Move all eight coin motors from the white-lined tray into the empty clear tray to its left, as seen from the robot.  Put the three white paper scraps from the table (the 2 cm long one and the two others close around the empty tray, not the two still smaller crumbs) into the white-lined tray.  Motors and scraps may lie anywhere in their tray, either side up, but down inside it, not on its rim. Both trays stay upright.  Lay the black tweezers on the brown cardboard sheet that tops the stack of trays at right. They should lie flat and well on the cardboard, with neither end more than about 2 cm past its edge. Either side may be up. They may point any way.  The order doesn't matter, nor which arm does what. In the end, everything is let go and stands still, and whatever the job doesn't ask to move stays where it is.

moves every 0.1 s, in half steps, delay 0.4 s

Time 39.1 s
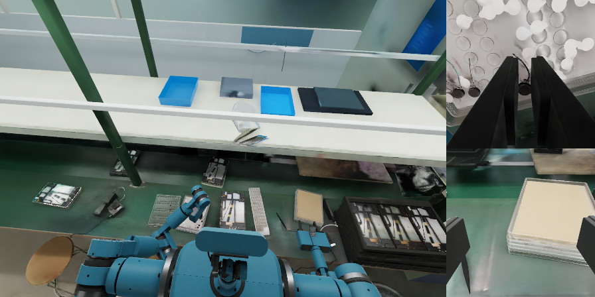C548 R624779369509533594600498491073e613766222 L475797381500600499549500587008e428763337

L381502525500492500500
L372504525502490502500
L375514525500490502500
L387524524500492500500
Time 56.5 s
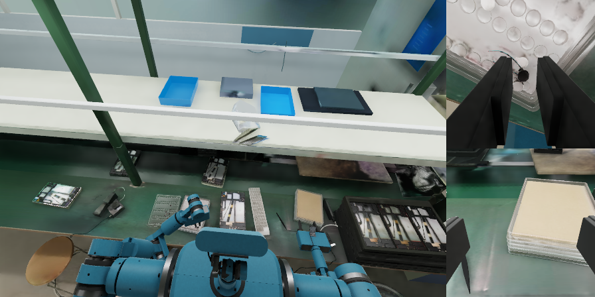C548 R624779369509533594600498491073e613766222 L471799369499600500593501536015e424767333

L500506500
hold
hold
hold
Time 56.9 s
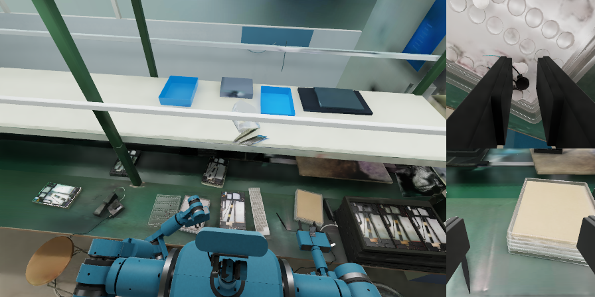C548 R624779369509533594600498491073e613766222 L472802369499600500593501536015e423767332

L498500500500500500490
L500500500500502498490
hold
hold
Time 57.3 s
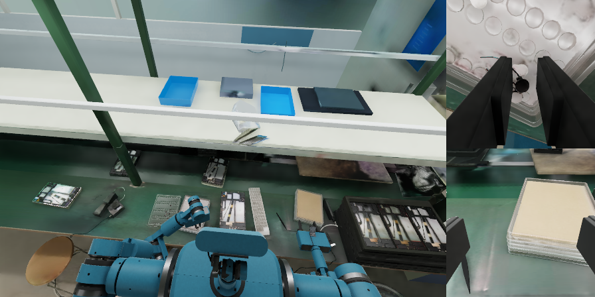C548 R624779369509533594600498491073e613766222 L472802369499600500593501536015e422767332

hold
hold
L500492500
L500484500
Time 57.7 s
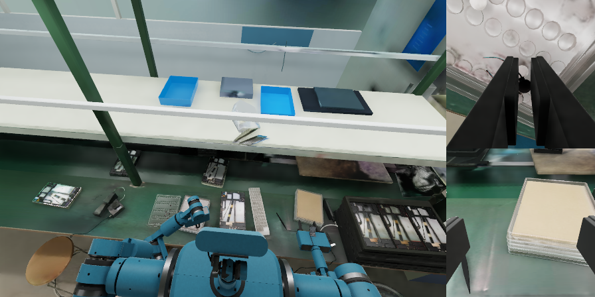C548 R624779369509533594600498491073e613766222 L471802369500600500594500535007e422767332

L496474502
L494468502
L471476510500504500500
L449486516500506500500
L420494524500508502500
L400498531500512500500
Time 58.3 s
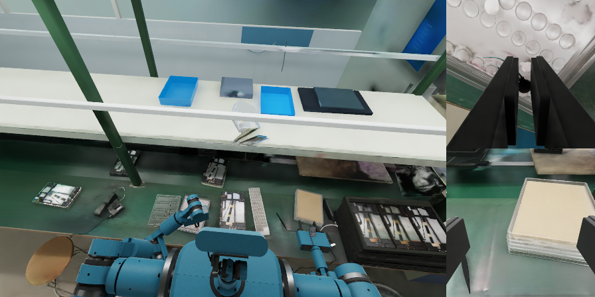C548 R624779369509533594600498491073e613766222 L470798369499600500594501535007e421766334

L380502537502514500500
L370502538502514502500
L368514538500514504500
L374524537500514502500e400484481
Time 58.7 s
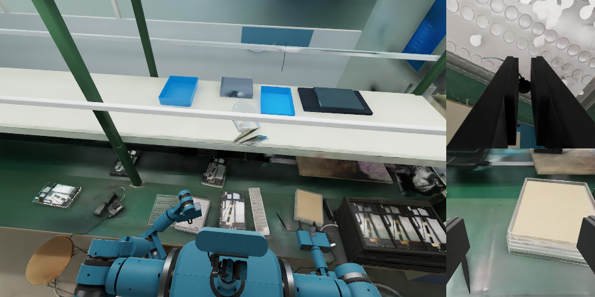C548 R624779369509533594600498491073e613766222 L452796375500600499597500526007e407764336

L386536534500512502500e414488472
L402546527500510502500
L429548517498506500500
L453546509498504500500
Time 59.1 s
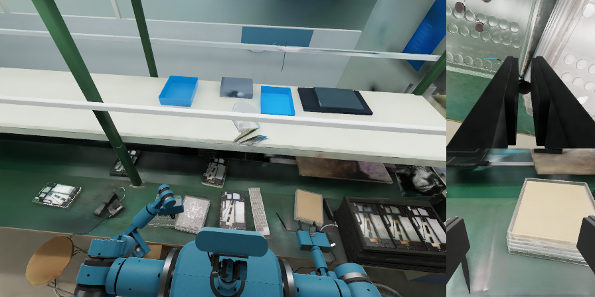C548 R624779369509533594600498491073e613766222 L428798382500600500599500515007e388762335

L476532504
L496520500
L500510500500500502509
L500502498500500500509
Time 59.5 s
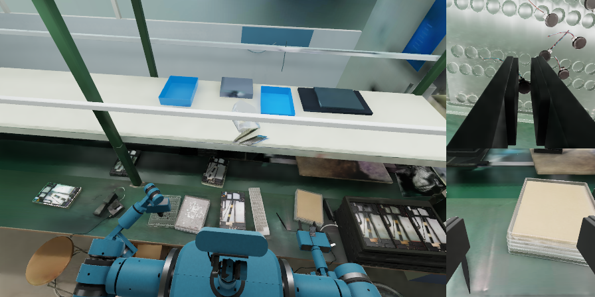C548 R624779369509533594600498491073e613766222 L412809387500600500600500508007e375759330

L500500500500500500505
hold
hold
hold
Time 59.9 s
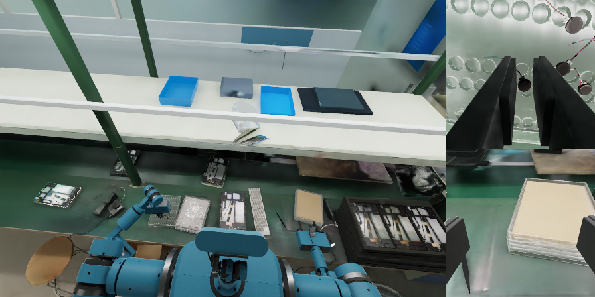C548 R624779369509533594600498491073e613766222 L411811387499600500600501508015e374760328

L500494500
L500486500
L518472495500504500500
L535462489
L563456481500508498500
L582452474500512498500
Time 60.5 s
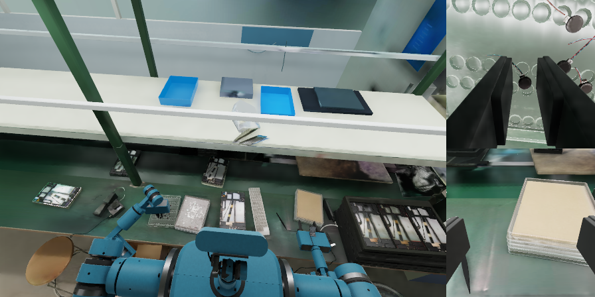C548 R624779369509533594600498491073e613766222 L411810387499600500600501508015e375760329

L604454468500514500500
L616458465500516500500e604514528
L626472463500518498500e612516518
L629484460500516498500
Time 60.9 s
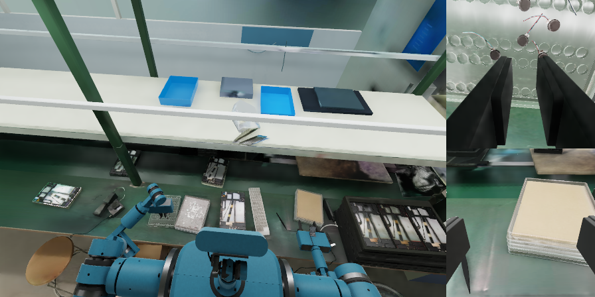C548 R624779369509533594600498491073e613766222 L423800382499600499600501503015e383760333

L619492461500516498500
L612496464502516496500
L590500469502512498500
L574504475500510500500
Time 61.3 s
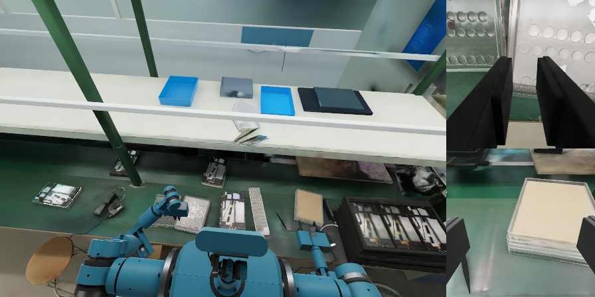C548 R624779369509533594600498491073e613766222 L452794373499600499599501489015e404763338

L547514485500506500500e543508483
L523522492e522512476
L512520493
L504516498
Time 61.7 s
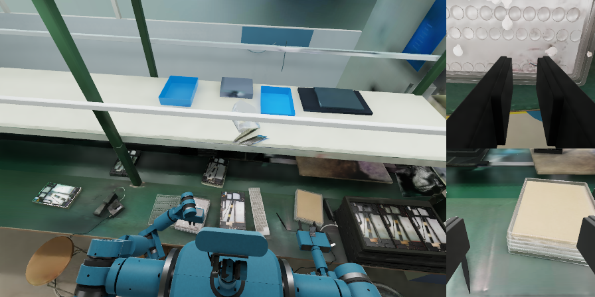C548 R624779369509533594600498491073e613766222 L468794368499600500598501481015e417764338

L500508500
hold
hold
hold
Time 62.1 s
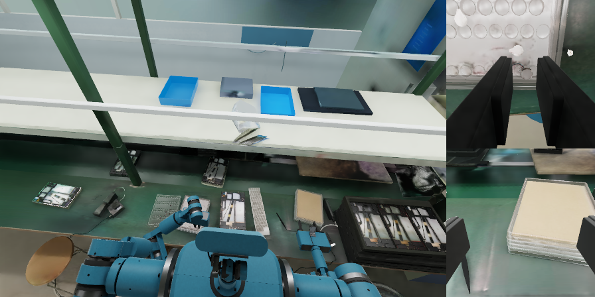C548 R624779369509533594600498491073e613766222 L472798367500600500598500481015e421765336

L500504500
L500510500
L500514498
L500516498
L500514500e509510479
L500512500e513512479
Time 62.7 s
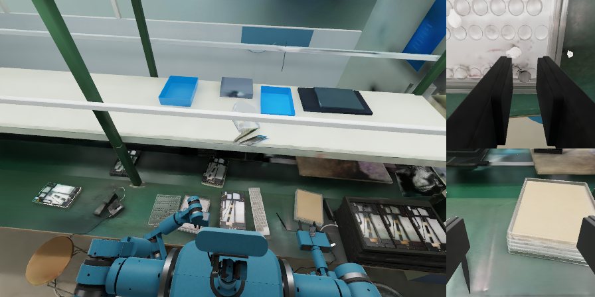C548 R624779369509533594600498491073e613766222 L472800367500600500598500481015e420766334

L502506498
hold
hold
hold
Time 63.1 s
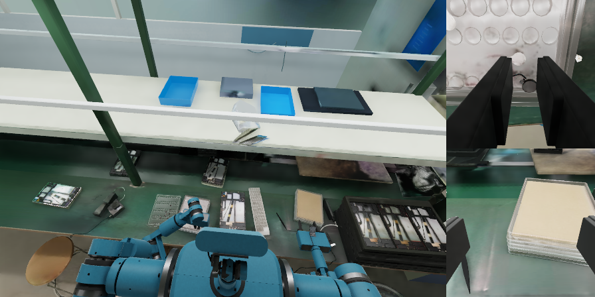C548 R624779369509533594600498491073e613766222 L472802367499600500598501481015e420767333

L500498500
hold
L500500500500502500490
L500500500500502500490
hold
Le507504491
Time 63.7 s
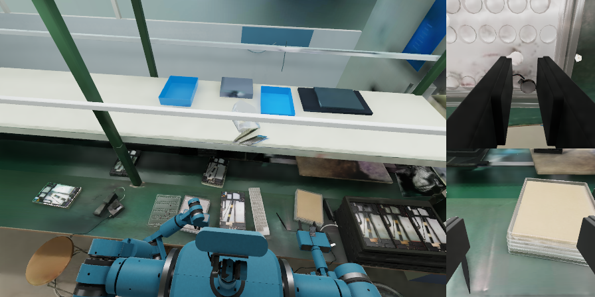C548 R624779369509533594600498491073e613766222 L472803367499600500598501481015e421768332

Le507504491
hold
hold
hold
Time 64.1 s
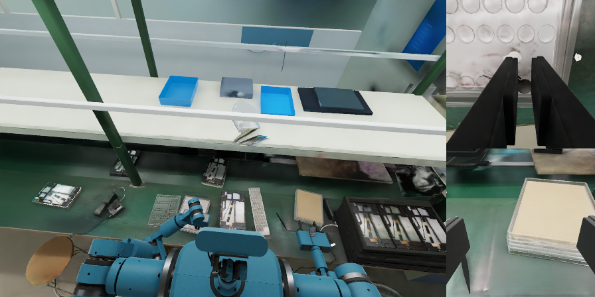C548 R624779369509533594600498491073e613766222 L471802367499600500598501480008e421768332

L498492500
L500484500
L498474502
L494466504
L469476516
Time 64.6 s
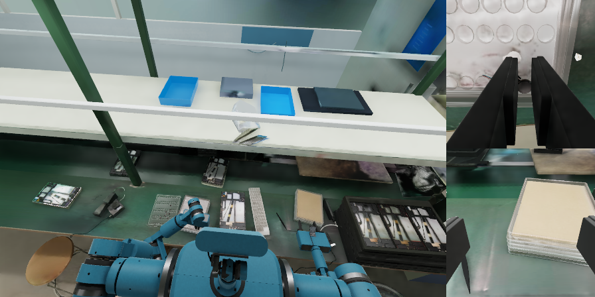C548 R624779369509533594600498491073e613766222 L471802367499600500598501480008e422767332

L448488526
L420496536
L401498545
L382500553
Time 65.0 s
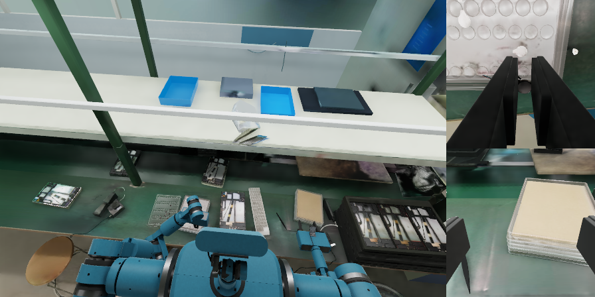C548 R624779369509533594600498491073e613766222 L469796368500600500598500479008e420766334

L374500557
L370512558
L376524557
L387536548e427488483
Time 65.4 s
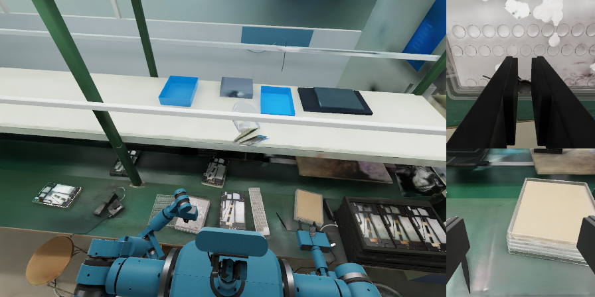C548 R624779369509533594600498491073e613766222 L449796377500600499598500479008e406764336

L403546541e444494478
L430548527
L453546517
L477534508
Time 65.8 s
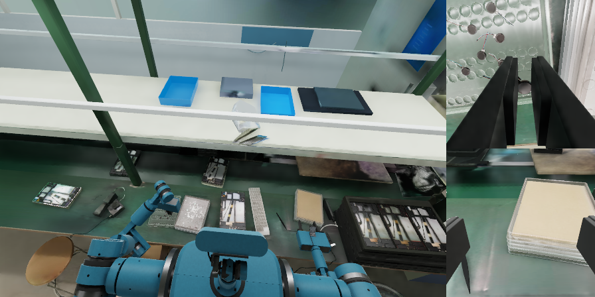C548 R624779369509533594600498491073e613766222 L420802390500600500598500479008e386761335

L496522500
L498510500500500500513
L500502500500500500513
L500500500500500500506
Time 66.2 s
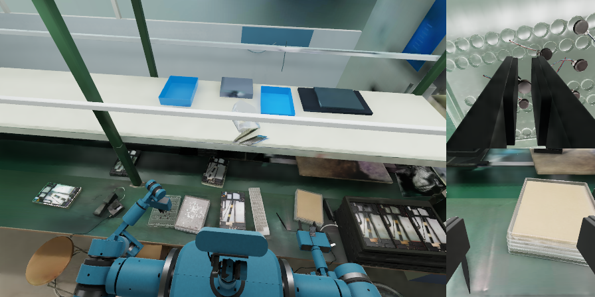C548 R624779369509533594600498491073e613766222 L413810393500600500598500480008e380760333

hold
hold
hold
L500494500
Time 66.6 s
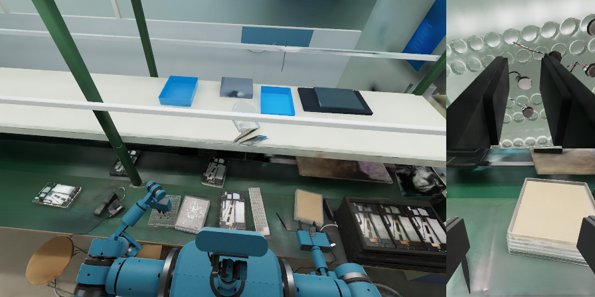C548 R624779369509533594600498491073e613766222 L413811393500600500598500480020e380760332

L500488500
L498476500
L496466500
L484458501
L474454502
L466458502
L462462501
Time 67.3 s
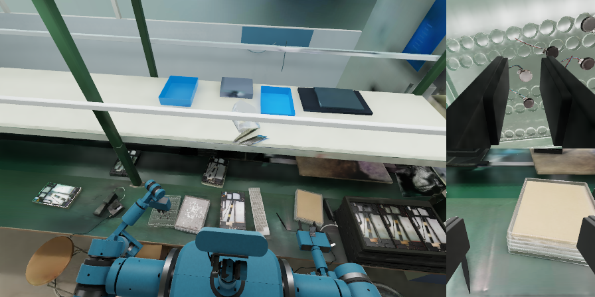C548 R624779369509533594600498491073e613766222 L412806393500600500598500479020e379759333

L470474500
L478484502
L490492501
L498496502e508504499
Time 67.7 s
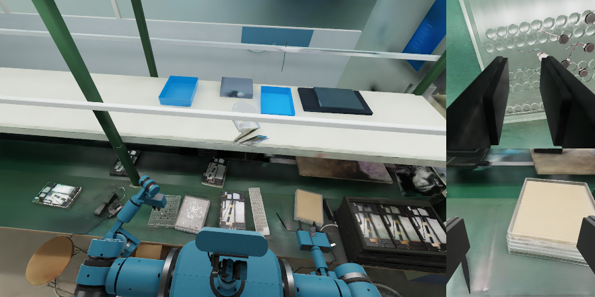C548 R624779369509533594600498491073e613766222 L405796393500600500598500480020e376756335

Le510506499
hold
hold
hold
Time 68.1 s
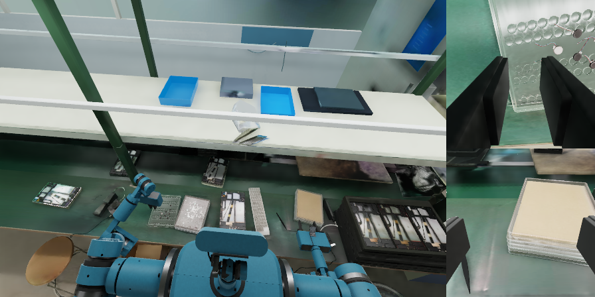C548 R624779369509533594600498491073e613766222 L402795393499600500598501480020e374755335

R489500509500500500465
R479500520500500500465
R458500535496498500478e519522547
R440500551490496501494e537530573
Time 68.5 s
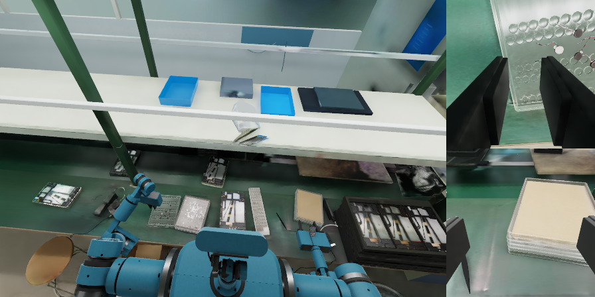C548 R624779369509533594600498491073e613766224 L402794393500600500598500480020e374755335

R430502559474488500500
R426504562458482503500
R434506555446476500500e594516738
R448510552438474497500e584484767
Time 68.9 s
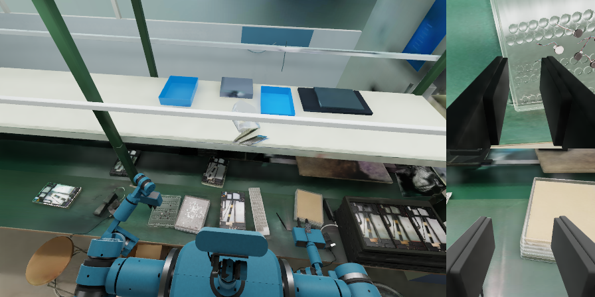C548 R614780377507541591600498493038e619771242 L402794393500600500598500480020e374755335

R471518536433470491500
R489522521429470487500
R499530512433474485500e523422675
R499534510439474484500e520418643
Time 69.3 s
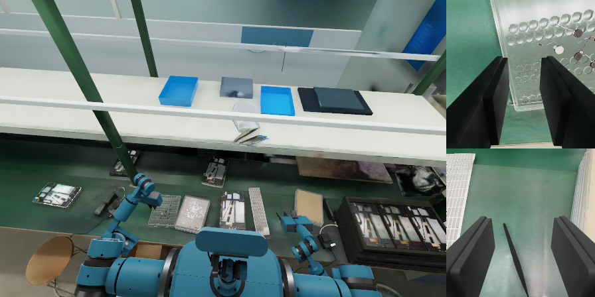C548 R600786386492578562599499513038e631771283 L402794393500600500598500480020e374755335

R506538506451480484500
R506538504463486485500
R500534502479492491500e509464539
R498530502492498497500e527474518
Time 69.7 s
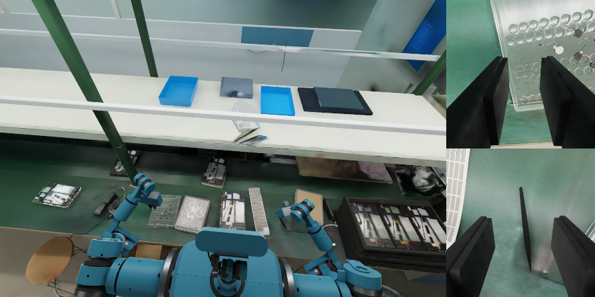C548 R600794386494598518595500532038e635761315 L402794393500600500598500480020e374755335

R506522502
R502512502
R500506500e518490503
Re518488503
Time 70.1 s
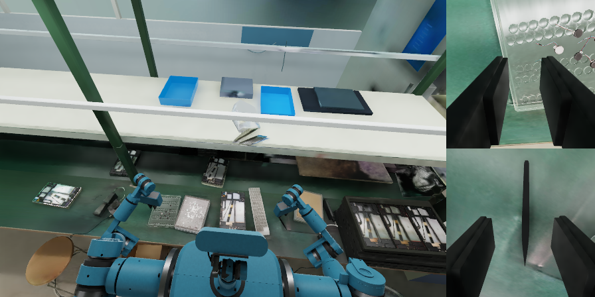C548 R599802387500600500592500539038e636752327 L402794393500600500598500480020e374755335

R504498500
hold
hold
hold
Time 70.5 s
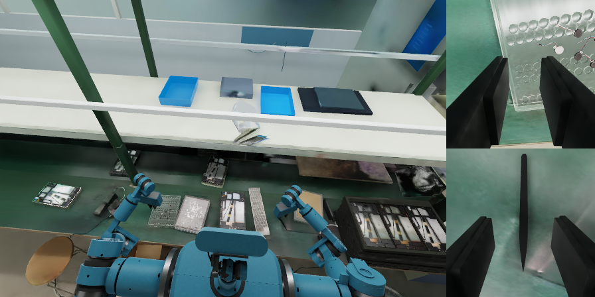C548 R599803387500600500592500539038e638751328 L402794393500600500598500480020e374755335

R502506498500500500488
R504512494500500500488
R505522488e527494490
R507528483500502500500e535492487
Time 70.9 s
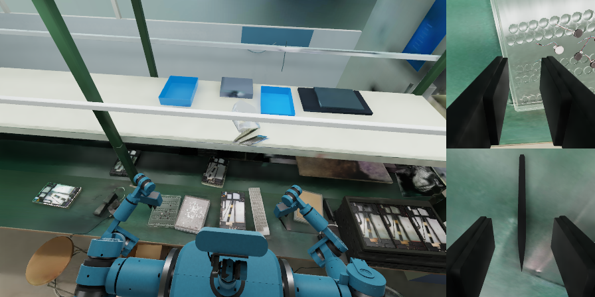C548 R599803387500600500592500539038e639750328 L402794393500600500598500480020e374755335

R509530487
R506530494
R502524496
R500516498e520484505
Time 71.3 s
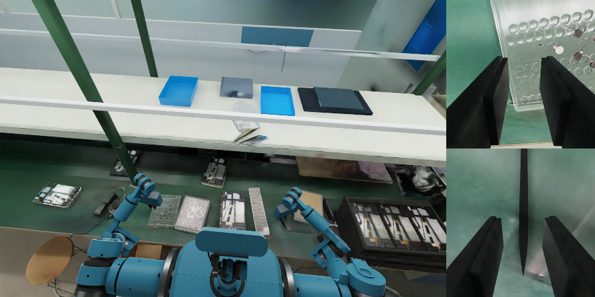C548 R600808385500600500592500538026e642750326 L402794393500600500598500480020e374755335

R500506498e521482507
R504500500
hold
hold
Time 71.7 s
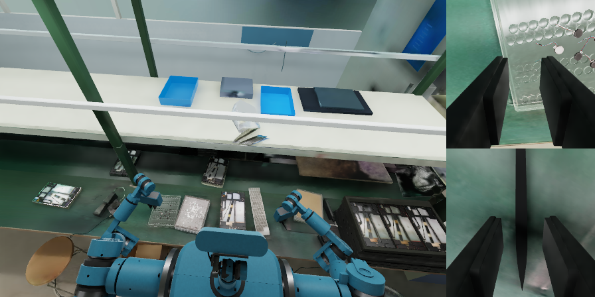C548 R600813383500600500592501538026e644750325 L402794393500600500598500480020e374755335

R500500500500502500480
R500500500500502500480
R500500500500500500492
Re510490503
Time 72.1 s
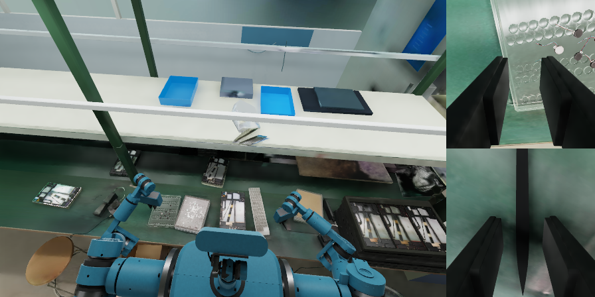C548 R600813383500600500592500538020e646749326 L402794393500600500598500480020e374755335

Re510492503
hold
hold
hold
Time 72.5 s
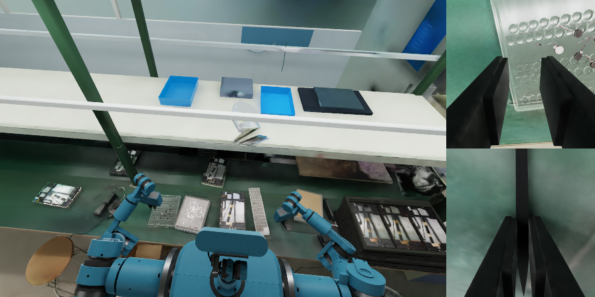C548 R600813383500600500593500538007e646748326 L402794393500600500598500480020e374755335

R502494500
R500486500
R500474500
R500462502e517474515
R500454502e519470519
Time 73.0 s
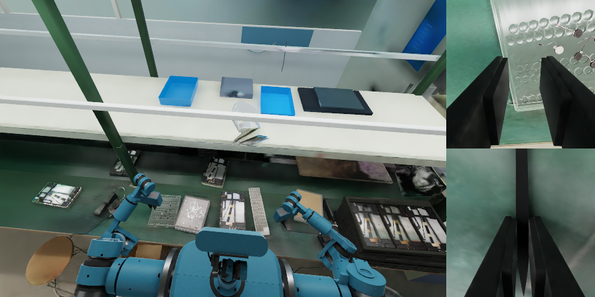C548 R600812384500600500593500538007e647747327 L402794393500600500598500480020e374755335

R502450504
R500454504
R502458502
R519468511502504500500
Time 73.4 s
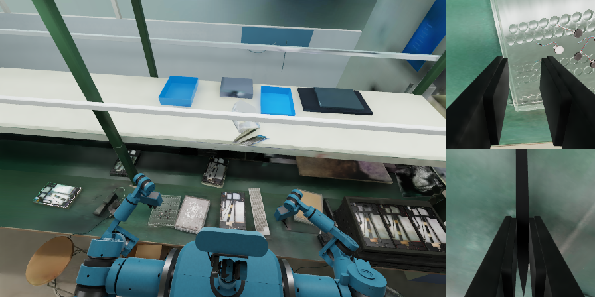C548 R600803383500600500593500538007e649743329 L402794393500600500598500480020e374755335

R536480519502508500500
R560490530500514500500
R579498538500518500500
R596500545500522500500
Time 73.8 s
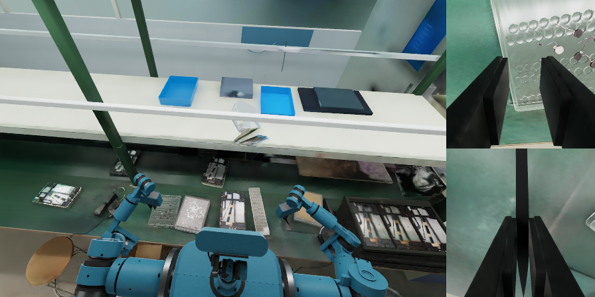C548 R603795385500600501593500536007e652739331 L402794393500600500598500480020e374755335

R604498551500524500500
R606498550500524500500
R602498549500522500500
R587504542500520500500
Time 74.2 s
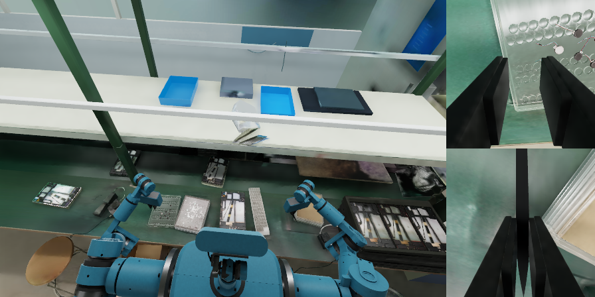C548 R621795394500600500597500522007e657735331 L402794393500600500598500480020e374755335

R573506535500518500500
R548516523500510500500
R527524512500506498500
R510522503
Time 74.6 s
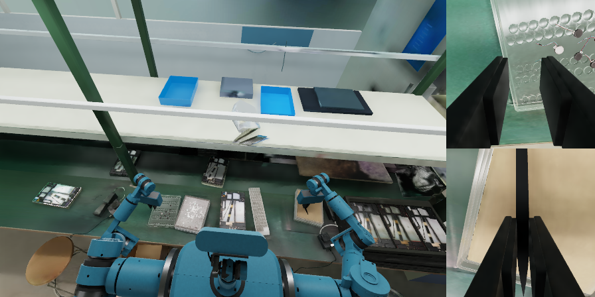C548 R639795403500600500600500508007e660731332 L402794393500600500598500480020e374755335

R502518500e504494500
R500510500500500500519e508490501
R504502498500500500519
R502500500500500500510
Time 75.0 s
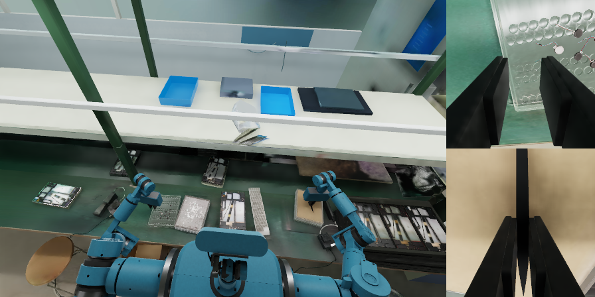C548 R647798406500600501600500502007e661729333 L402794393500600500598500480020e374755335

hold
hold
hold
R500490500
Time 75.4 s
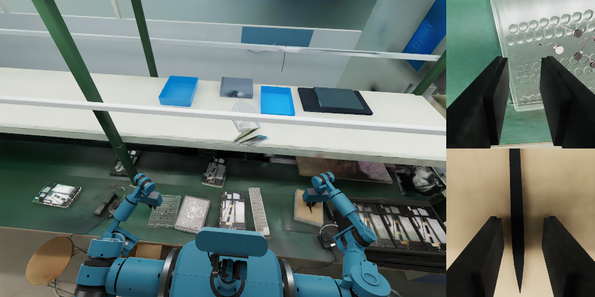C548 R646800406500600500600500503026e661728333 L402794393500600500598500480020e374755335

R500482500
R498468500
R500454500
R500450502
R500452502
R500464502
